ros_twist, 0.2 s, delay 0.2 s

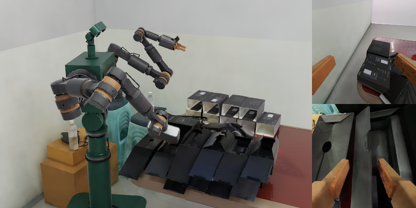R 400 -235 105, -1 66 -75, 96 -20 -18, 34. L 457 403 422, 94 -1 -35, -1 -100 -1, 72. Camera 525 -1775 855, -10 93 -34, 99 11 0

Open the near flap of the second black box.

right_twist: {linear: {x: -0.005, y: -0.003, z: 0.005}, angular: {x: 0.01, y: 0.01, z: -0.05}}
right_gripper: {position: 0.005}
left_twist: {linear: {x: 0.000, y: 0.000, z: 0.000}, angular: {x: 0.00, y: 0.00, z: 0.00}}
left_gripper: {position: 0.071}
